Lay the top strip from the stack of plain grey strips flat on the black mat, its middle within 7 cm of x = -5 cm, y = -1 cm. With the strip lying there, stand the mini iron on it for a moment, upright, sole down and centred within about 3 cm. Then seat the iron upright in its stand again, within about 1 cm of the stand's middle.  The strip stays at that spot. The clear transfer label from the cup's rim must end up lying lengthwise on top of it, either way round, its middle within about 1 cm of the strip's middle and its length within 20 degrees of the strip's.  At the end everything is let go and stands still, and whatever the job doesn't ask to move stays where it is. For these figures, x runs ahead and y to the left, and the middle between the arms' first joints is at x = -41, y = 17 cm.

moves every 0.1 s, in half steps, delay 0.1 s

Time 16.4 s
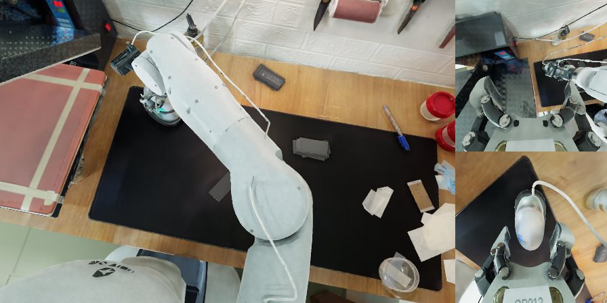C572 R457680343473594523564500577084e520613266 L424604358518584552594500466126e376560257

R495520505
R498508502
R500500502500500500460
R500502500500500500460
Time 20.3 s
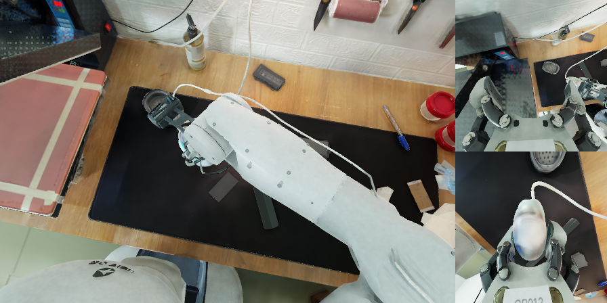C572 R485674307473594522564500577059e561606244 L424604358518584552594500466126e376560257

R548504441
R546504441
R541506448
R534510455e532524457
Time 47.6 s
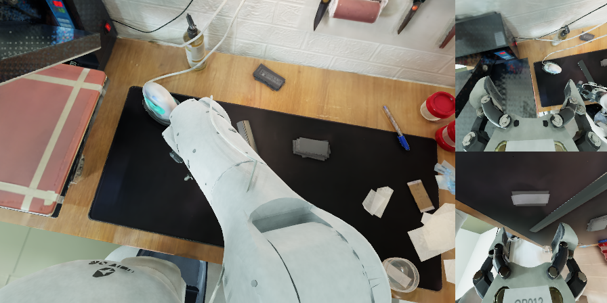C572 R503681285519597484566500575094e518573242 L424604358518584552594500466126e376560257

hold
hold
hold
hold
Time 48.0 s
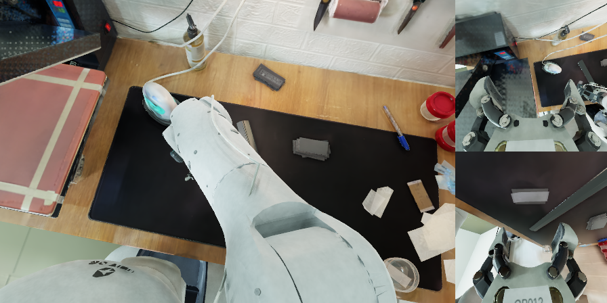C572 R503681285519597484566499575094e519572241 L424604358518584552594500466126e376560257

hold
hold
hold
hold
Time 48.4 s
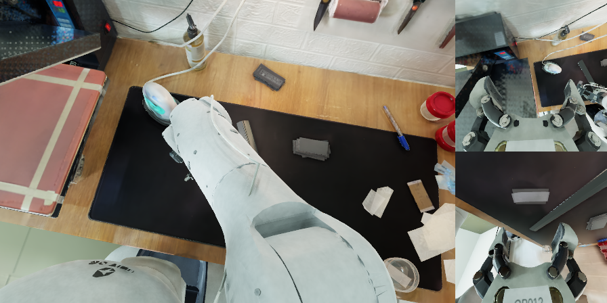C572 R503681285519597484566500575094e519572241 L424604358518584552594500466126e376560257

hold
hold
hold
hold
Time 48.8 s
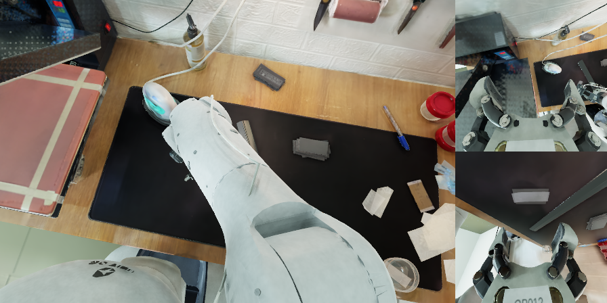C572 R503681285519597484566500575094e519572241 L424604358518584552594500466126e376560257

done
